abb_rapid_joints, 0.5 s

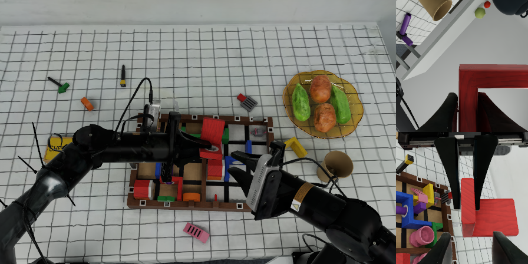R joints 45 44 -45 6 28 -57, 185 -91 314, 62 67 -41, 68 -18 71, 28. L joints -28 82 -57 -86 54 -26, 231 -34 283, 7 -95 -30, 68 -18 71, 12. Camera 0 -2 866, 42 -3 -91, -4 -100 2
T_ROB_R: MoveAbsJ [45.2,44.4,-44.6,5.9,27.7,-57.3], vmax, fine, tool0;
T_ROB_R: g_MoveTo 27.6;
T_ROB_L: MoveAbsJ [-27.6,82.4,-57.5,-86.1,53.6,-25.6], vmax, fine, tool0;
T_ROB_L: g_MoveTo 12.0;

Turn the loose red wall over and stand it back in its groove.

T_ROB_R: MoveAbsJ [46.3,52.5,-44.1,5.2,19.0,-56.8], vmax, fine, tool0;
T_ROB_R: g_MoveTo 27.8;
T_ROB_L: g_MoveTo 0.0;
